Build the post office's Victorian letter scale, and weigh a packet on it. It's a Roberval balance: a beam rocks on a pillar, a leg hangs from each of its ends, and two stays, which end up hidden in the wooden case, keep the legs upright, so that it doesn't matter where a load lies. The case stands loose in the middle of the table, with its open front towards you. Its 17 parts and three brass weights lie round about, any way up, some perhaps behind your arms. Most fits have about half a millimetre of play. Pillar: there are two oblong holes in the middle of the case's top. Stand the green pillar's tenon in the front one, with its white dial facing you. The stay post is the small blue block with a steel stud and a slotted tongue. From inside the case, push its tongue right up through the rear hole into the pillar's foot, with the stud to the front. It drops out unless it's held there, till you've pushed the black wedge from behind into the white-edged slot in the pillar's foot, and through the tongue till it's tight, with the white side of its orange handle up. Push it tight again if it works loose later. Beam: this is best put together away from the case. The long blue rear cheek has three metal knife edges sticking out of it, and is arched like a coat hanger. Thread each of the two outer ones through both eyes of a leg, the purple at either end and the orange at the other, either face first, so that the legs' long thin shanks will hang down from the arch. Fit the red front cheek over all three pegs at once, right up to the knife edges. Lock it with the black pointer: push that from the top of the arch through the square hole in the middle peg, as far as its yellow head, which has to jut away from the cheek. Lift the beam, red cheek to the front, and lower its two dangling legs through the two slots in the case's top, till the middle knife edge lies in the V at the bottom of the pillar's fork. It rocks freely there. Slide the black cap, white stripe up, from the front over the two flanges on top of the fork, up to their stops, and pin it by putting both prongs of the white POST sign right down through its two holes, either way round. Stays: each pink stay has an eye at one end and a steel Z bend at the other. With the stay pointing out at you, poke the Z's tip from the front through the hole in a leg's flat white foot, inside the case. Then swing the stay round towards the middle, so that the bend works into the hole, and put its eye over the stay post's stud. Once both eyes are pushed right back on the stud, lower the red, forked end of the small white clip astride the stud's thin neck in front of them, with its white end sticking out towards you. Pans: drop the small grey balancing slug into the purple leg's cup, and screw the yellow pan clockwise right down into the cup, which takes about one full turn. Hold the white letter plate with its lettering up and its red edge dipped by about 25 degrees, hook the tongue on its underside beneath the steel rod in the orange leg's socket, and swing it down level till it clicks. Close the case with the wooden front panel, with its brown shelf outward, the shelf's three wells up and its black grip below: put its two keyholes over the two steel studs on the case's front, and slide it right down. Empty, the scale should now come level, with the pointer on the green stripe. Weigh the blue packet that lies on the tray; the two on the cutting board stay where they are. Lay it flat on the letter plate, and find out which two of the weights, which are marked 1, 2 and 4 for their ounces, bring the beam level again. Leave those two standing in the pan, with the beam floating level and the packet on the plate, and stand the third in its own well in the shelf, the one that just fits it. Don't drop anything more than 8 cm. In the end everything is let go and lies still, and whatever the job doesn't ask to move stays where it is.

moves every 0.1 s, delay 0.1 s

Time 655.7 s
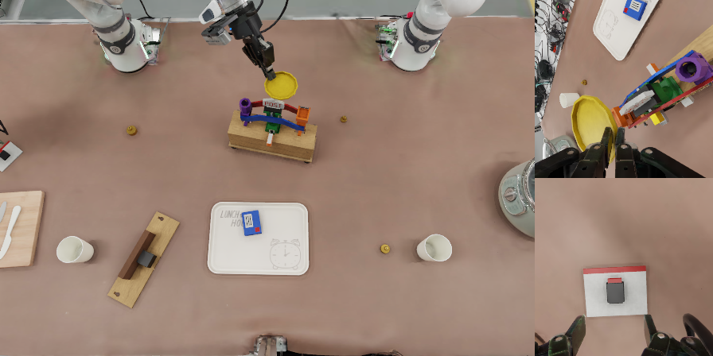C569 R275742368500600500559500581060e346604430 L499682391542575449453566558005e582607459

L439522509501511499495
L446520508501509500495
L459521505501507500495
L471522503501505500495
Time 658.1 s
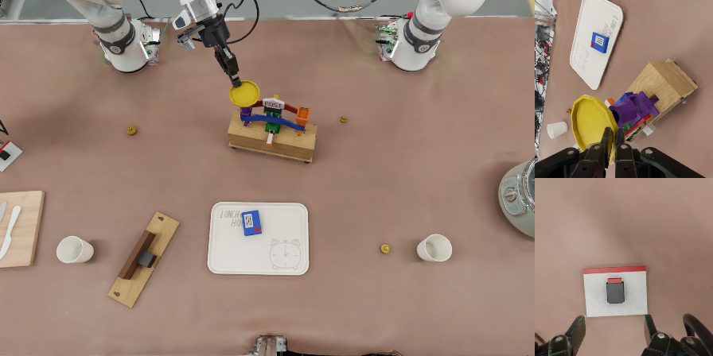C569 R275742368500600500559500581060e346604430 L478696395535576445462566565005e567621460

hold
hold
hold
hold
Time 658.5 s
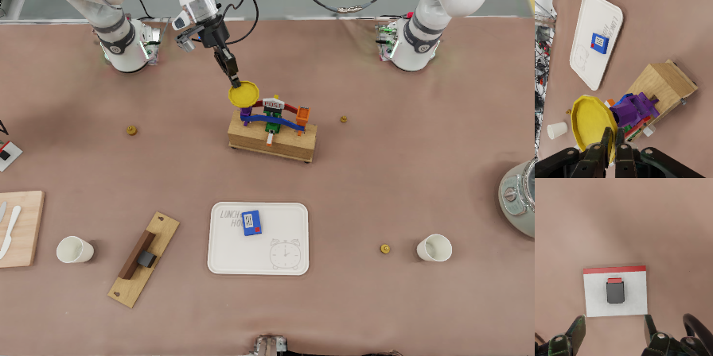C569 R275742368500600500559500581060e346604430 L477696395535575445462566565005e567622460

L499502499501500500495
L499505499
L499505499
L499504499
L499502499
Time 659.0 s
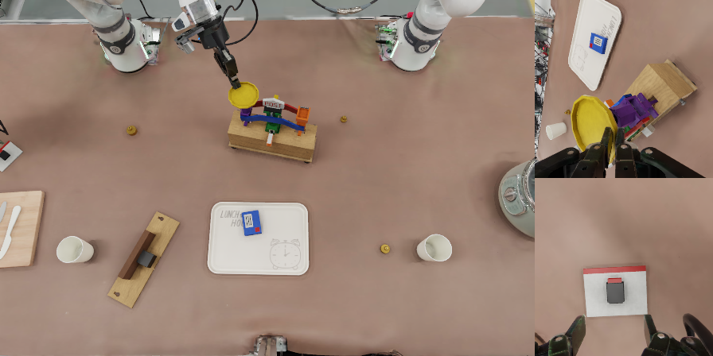C569 R275742368500600500559500581060e346604430 L477697395535576445462565566005e567622460

hold
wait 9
L500500501501500501495
L501500500
hold
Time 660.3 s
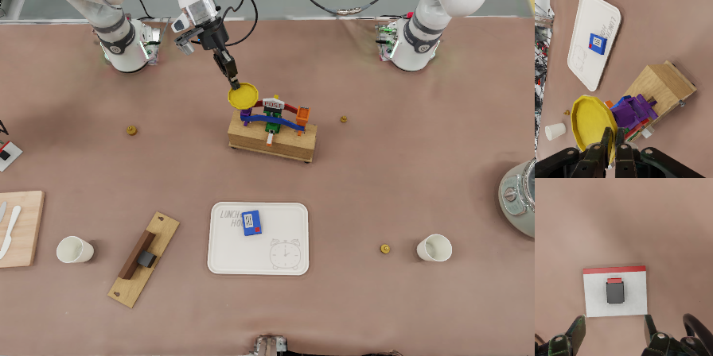C569 R275742369500600501559500581060e346604430 L477697395535576445461565566005e566623460

hold
L502499501
L502499502
L502499502
L502499502
L502499502
L502499502
L502499502
L502499502
L502499502
L502499501
L502499501
L503499501
L503499500
L503500500
L503500500
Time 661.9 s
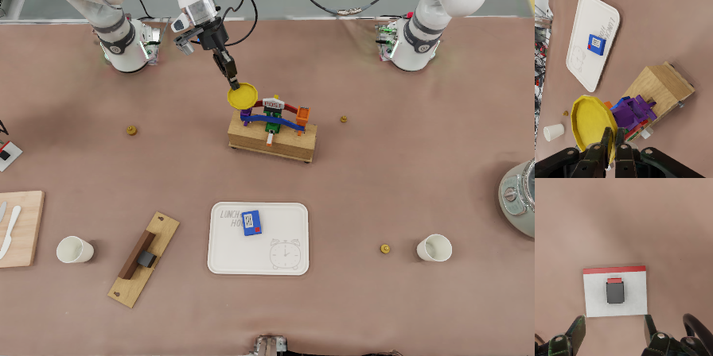C569 R275742369500600501559500581060e346604430 L476697394535577446461564566005e567622459

L503500500
L503500500
L503500500
L502500500
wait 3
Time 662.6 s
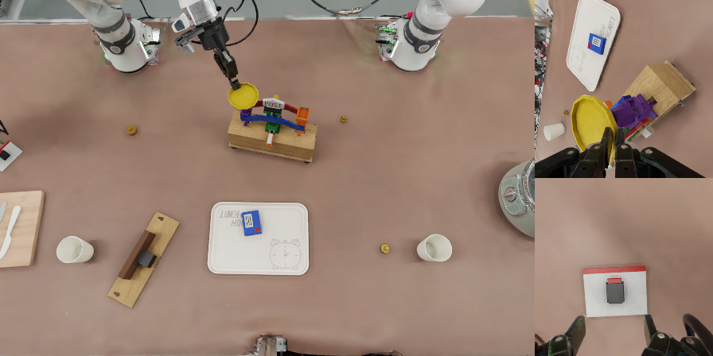C569 R275742369500600501559500581060e346604430 L477697394535577446461564566005e567622459

L500504501
L500507501
L500506500
L500507500
L499508499
L498508499499498499495
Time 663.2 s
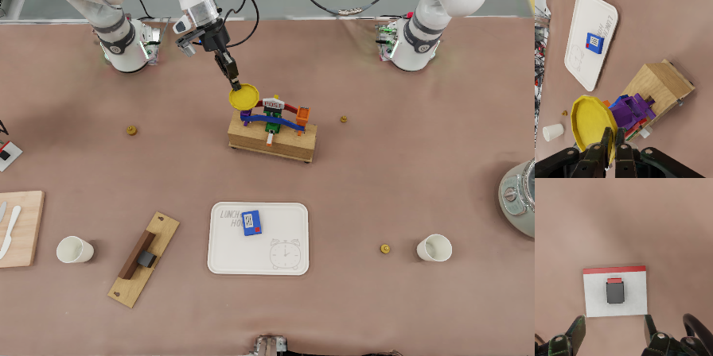C569 R275742369500600501559500581060e346604430 L477699395535577446462564567005e567622459

L498508499498498499495
L497507499498498499495
L497506499498498499495
L497505499498498499495
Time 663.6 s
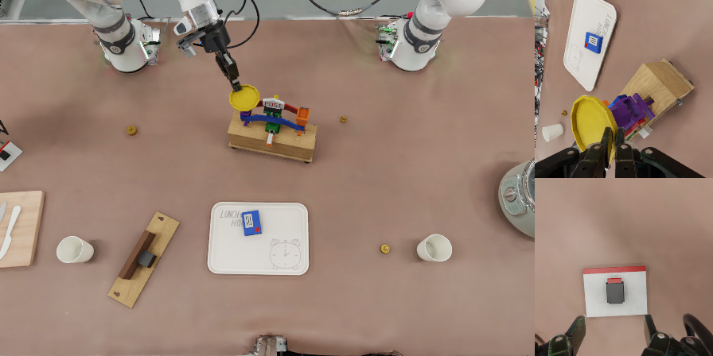C569 R275742369500600501559500581060e346604430 L477700395535577446462564567005e567622459

L496504499498498499495
L496504499
L496504499498498499495
L496504499498498499495
L496503499498498499495
L496503499
L496503499
L496503499
L496503499
L496502499
